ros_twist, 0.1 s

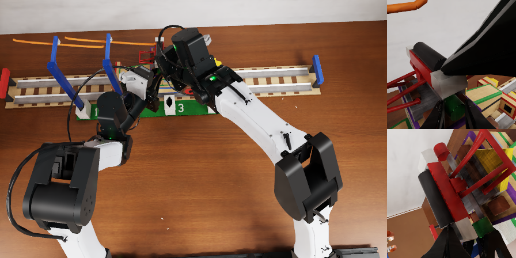R 499 88 203, 62 54 -57, -44 -36 -82, 0. L 486 100 165, 83 -55 -6, -55 -84 0, 19. Camera 29 22 899, 37 -1 -93, -4 -100 0

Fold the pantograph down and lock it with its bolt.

right_twist: {linear: {x: -0.002, y: -0.001, z: -0.006}, angular: {x: -0.02, y: 0.09, z: -0.02}}
right_gripper: {position: 0.000}
left_twist: {linear: {x: 0.001, y: 0.003, z: 0.000}, angular: {x: 0.00, y: 0.00, z: 0.00}}
left_gripper: {position: 0.000}
